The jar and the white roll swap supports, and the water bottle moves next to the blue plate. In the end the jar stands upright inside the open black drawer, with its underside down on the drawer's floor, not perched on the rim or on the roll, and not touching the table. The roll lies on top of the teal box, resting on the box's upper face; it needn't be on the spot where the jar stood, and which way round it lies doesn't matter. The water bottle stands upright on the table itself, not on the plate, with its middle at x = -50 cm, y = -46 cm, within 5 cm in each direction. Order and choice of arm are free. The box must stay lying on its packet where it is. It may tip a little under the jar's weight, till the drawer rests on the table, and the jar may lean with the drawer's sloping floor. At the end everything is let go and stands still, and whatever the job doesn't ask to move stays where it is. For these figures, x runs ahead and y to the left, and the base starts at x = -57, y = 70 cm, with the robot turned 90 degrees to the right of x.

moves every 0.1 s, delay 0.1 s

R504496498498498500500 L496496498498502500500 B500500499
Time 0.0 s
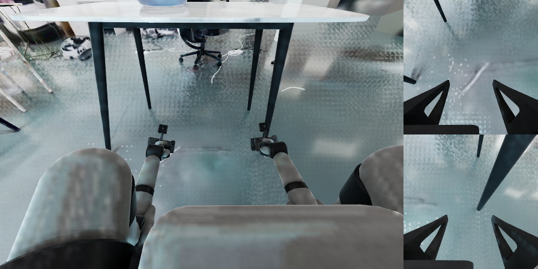C545 R583650383512564576598481501089e573599265 L443652380487565575598520499089e452600263

R509493494495496498500 L494494495495505501500
R518482489491490497500 L483483489490510502500
R527476483487486496500 L475473485487514503500
R538464481483483494500 L463461484484517505500
R543457480481481493500 L457457480481519506500
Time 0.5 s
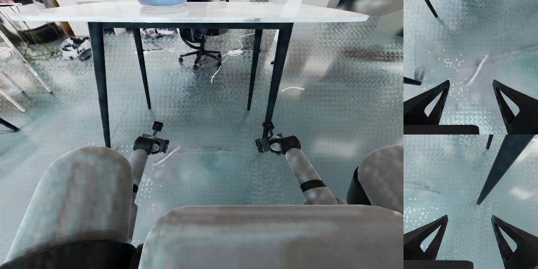C545 R587646377501576565596482520089e585593264 L436645375498576565596520480089e439593262

R545453480481480493500 L455454479481520507500
R545454478481480493500 L456454478481521506500
R541456476480480493500 L459456476479521506500
R540454476480480493500 L458454476479520507500
R540450479481480493500 L460451478481519507500
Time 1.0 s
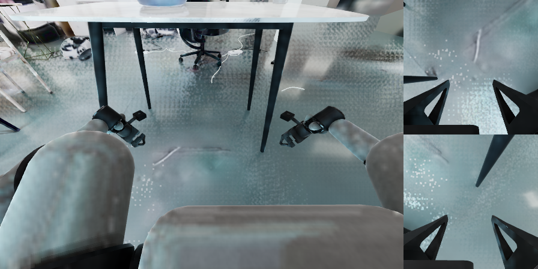C545 R605626365488594532580490559089e611563266 L418624363510594532579512440089e413562264

R541448480482481492500 L461449478481519507500
R536443480490488496500 L465448476487513505500
R532441478496495500500 L468446474493507503500
R530440473502502503500 L471445470496502502500
R524442470506506506500 L475444468
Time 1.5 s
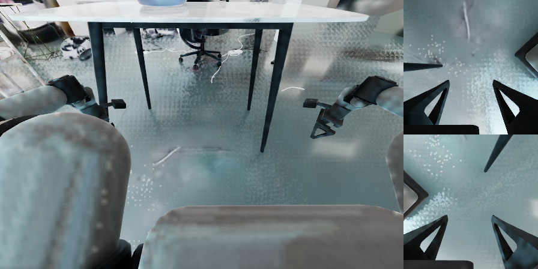C545 R619601354484598509564503577089e617533263 L401599350508599507562500422089e407532261

R524438471508507505500 L478442467
R523440469507508504500 L478441467
R517442471507508505500 L481443469
R512437478508506505500 L485447470
R509446483507505503500 L490457475
